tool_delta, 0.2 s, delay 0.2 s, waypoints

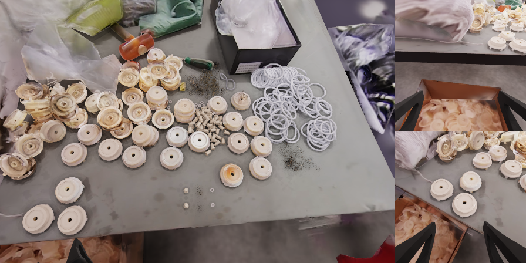R -214 427 -72, -44 63 64, 83 1 55, 64. L -415 462 -224, -7 35 94, 100 -3 9, 98. Camera 510, 7 92 38, 100 -7 0

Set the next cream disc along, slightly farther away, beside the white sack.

R503506495499501501501 L500500500
